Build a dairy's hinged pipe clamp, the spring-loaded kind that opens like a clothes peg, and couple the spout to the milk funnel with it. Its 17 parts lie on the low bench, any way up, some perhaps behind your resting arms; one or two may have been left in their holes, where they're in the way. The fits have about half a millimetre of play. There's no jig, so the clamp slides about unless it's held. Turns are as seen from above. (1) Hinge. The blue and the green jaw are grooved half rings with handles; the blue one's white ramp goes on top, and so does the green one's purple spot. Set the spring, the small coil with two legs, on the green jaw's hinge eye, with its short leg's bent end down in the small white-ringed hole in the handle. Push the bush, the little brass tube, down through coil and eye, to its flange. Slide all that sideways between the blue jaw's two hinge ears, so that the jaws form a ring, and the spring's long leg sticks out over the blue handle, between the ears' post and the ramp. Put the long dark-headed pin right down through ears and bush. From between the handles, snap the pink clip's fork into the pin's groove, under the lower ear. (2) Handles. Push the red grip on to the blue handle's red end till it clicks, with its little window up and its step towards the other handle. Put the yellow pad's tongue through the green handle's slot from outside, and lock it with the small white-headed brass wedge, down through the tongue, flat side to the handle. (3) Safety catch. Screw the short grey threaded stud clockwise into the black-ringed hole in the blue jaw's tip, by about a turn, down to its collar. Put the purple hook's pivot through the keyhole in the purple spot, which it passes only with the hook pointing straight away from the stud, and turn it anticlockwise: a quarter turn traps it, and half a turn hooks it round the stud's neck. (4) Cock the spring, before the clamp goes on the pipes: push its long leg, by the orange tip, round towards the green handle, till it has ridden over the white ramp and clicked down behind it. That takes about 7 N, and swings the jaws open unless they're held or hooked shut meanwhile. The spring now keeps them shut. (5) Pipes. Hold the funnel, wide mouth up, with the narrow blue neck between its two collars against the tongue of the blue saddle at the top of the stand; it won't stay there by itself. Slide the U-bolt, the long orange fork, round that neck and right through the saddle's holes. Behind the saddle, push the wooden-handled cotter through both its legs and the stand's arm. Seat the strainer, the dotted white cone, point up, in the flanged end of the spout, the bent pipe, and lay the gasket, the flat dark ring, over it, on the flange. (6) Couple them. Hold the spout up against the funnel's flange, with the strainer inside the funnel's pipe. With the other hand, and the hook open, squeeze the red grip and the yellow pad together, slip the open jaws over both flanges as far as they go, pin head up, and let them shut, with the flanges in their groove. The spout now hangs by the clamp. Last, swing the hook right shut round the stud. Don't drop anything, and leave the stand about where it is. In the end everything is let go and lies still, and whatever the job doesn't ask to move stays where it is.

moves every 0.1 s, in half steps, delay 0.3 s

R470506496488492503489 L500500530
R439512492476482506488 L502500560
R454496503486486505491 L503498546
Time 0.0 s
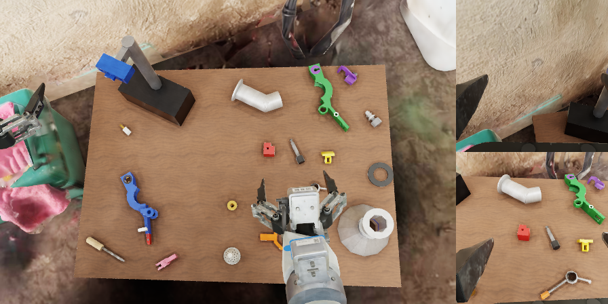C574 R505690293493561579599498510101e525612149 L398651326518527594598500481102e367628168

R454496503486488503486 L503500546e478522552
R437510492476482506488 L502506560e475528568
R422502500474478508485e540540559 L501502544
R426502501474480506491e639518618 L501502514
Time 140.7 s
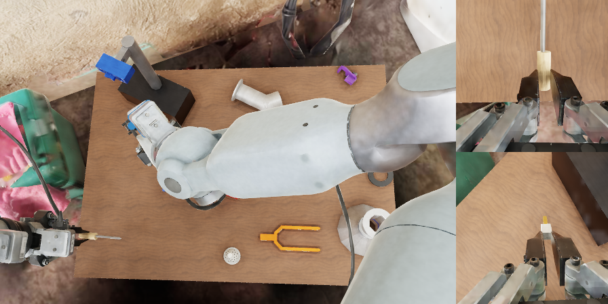C574 R440708316461586532577511563009e545594282 L408705267536592513502513401012e317600205

R559496484474508480493e510482501 L497474510500472478490e502476448
R561498484472510480493 L500476506498470476490
R561498488474510480493 L501478512496470478490
R561498490476510478493 L499480514495470480490
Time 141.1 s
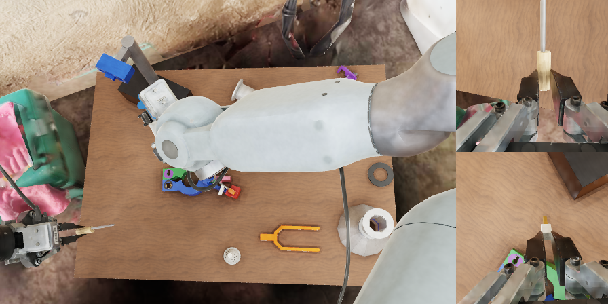C574 R451708311473595517581513557009e547590283 L409700269547586520521511403012e316595197

R561498488476508478493e476456530 L504486524491468483490
R561498488474508478493e470450534 L506492528485468485490
R572502491476508476493 L511496537483470487490
R570504491476510476493 L513498541483470489490
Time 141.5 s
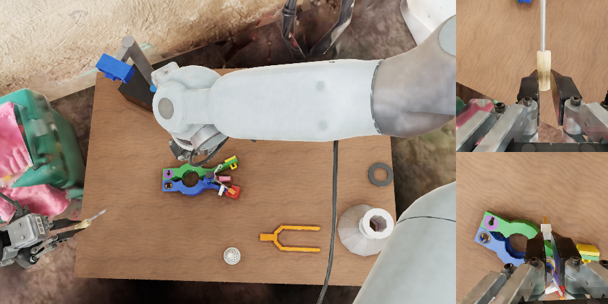C574 R464708305490599495587511548009e545584286 L410696272555579528546499411012e320597189

R555514490480508479493e458466531 L513498543481470489490
R544522499489506483493e444460536 L513496541481470489490e527548508
R530516502495502488493 L513496545481470489490e525544514
R519508507 L515500541481472489490
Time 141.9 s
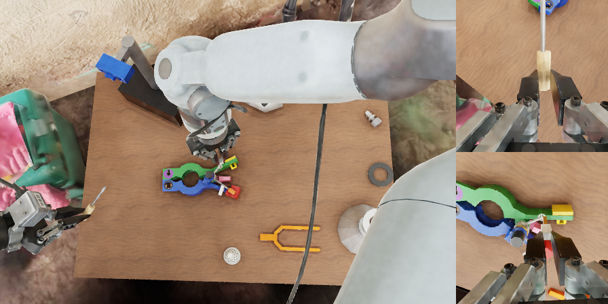C574 R475709301503598479591506541009e539577291 L413696279555579528564482425012e326606186

R506502504e479476512 L515502539481470491490
R504502500e475470516 L511504537481468493490
R508500505 L506512524480472501490e460482579
R508502501 L505520516480472505490e469490576
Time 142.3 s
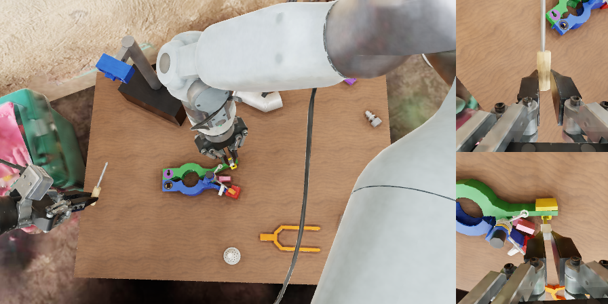C574 R477710301506597477591504541009e534573295 L416695286555578529576468443011e328612191

R504502500 L505522510481474509490
Re479478510 L506522506481474511490
Re475474512 L509520507481474511490e517532545
R506500504 L509520507481474511490e525538538
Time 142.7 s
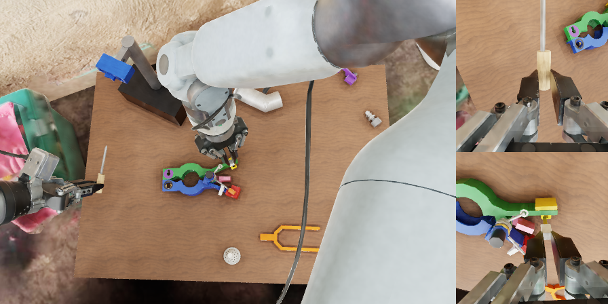C574 R478710302507597478591503541009e530570296 L416699290546584528587464467011e325613203

R506502502 L507522510481472511490
L507522510483470511490
L505522510485470511490e536540533
Re486488505 L503522512485468513490e527530546
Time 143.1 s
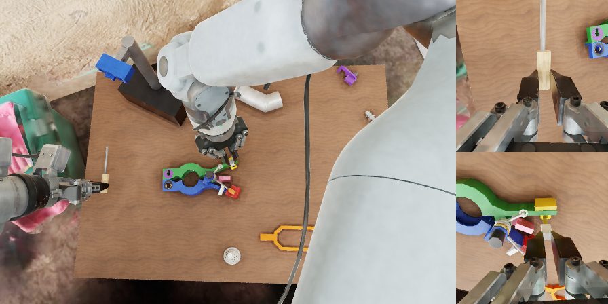C574 R478710302507597478591503541009e528567298 L417705291531592522595470494011e331621211

Re484486507 L501524510487470515490
R504500504 L509524507489470513490
L504526506489468515490e543532535
L505524508489466515490e541526543
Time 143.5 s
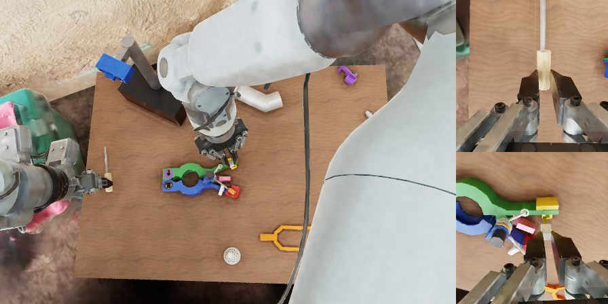C574 R478710301507597478591503541009e527566298 L417709293518596519596478516012e339629216

L503524508489468515490
L506522506491472513490
L502516504495482508490
L502514502496490504490e506502526
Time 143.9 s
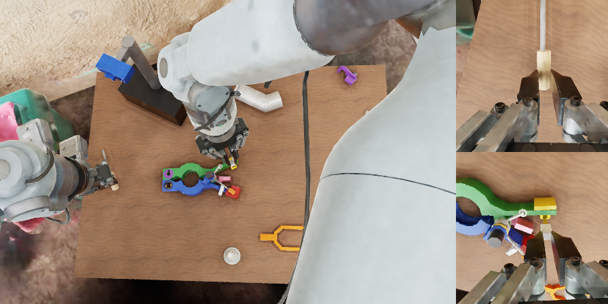C574 R478710302507597478591503541009e526566298 L418714294504599513591491541012e348635221

Re490492503 L498514502496492504490e496496528
Re490490503 L496514504498494506490
L498514502498494504490
L502516498496494502490
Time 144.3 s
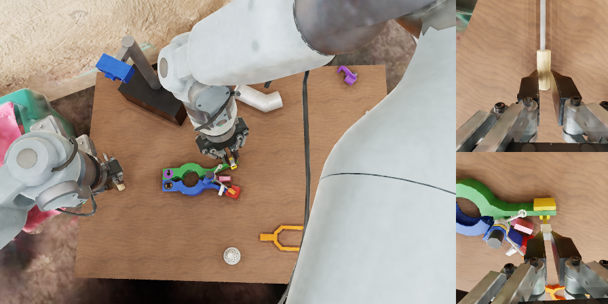C574 R478710302507597478591503541009e526565298 L418717295498599510586497551012e354639225

L498510500498494502490e496494522
L498504500e489492521
L496500504
hold
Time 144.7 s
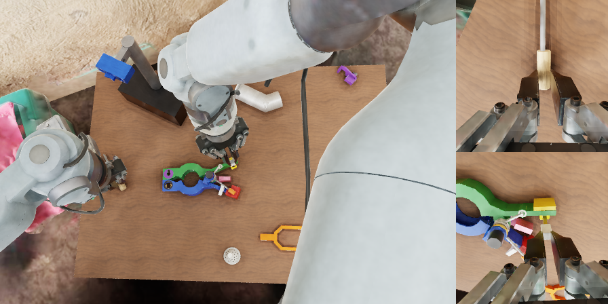C574 R478710302507597478591503541009e525564299 L419720295496600508584499555012e354639228

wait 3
R500502500 L500500500500502500514
R500504500502502502493 L500500500500500500509
R500504498504502504493 L500500500500500500506
R504504494 Le486488523
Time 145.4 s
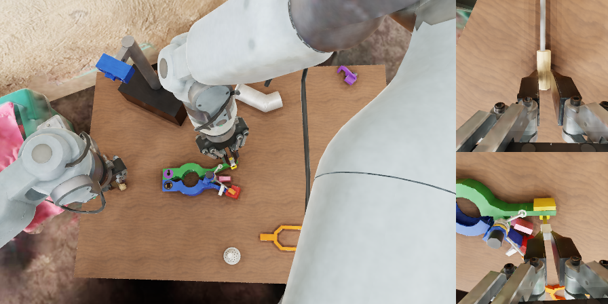C574 R478710302507597478591503541009e525564299 L418720295496600509584499554013e353638230

R502504494 Le482486527
R502504496 L496498502
R502506496
R502506498
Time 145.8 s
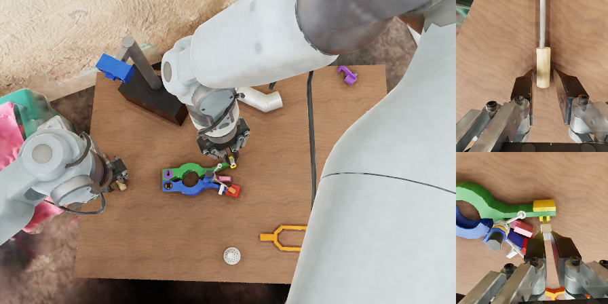C574 R478711302505598480592503540009e526565298 L418720295496600509584499554020e352637231

R502506498 Le488488525
R500506500 Le484484529
R500506498 L498498504
R500506498
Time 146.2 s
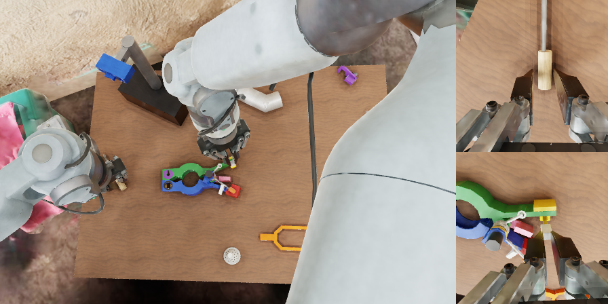C574 R478712302505598480592503540009e526565298 L418720294496600508584499555020e350635233

R502508498
R502508498 Le490486525
R502506498 Le490486525
L498498504
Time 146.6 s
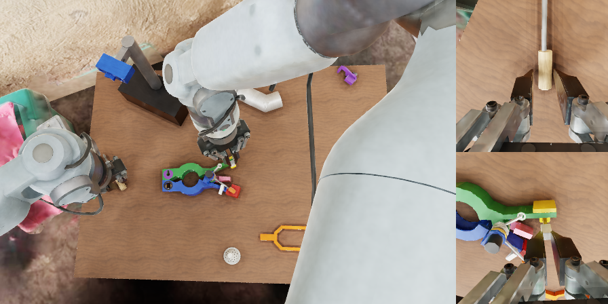C574 R478713302505598480592503540009e526566298 L418720295496600508584499554020e348633237

hold
hold
hold
hold
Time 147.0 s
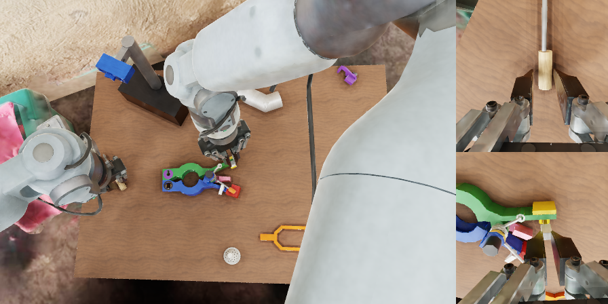C574 R478713302505598480592503540009e526566298 L418720295496600509584499554020e347632239

hold
R498502500502502498493
R498506502
R498508502500502498493
R498508502500504498493
R500508502
R500508502
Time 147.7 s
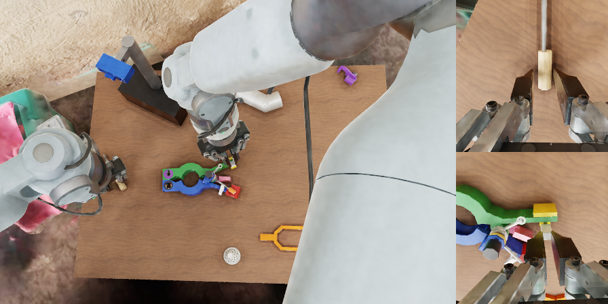C574 R478714302506598481592502539009e525567299 L418720295496600509584499554020e347632239

R498508502
R498510502
R500504502
R500498502e512508495
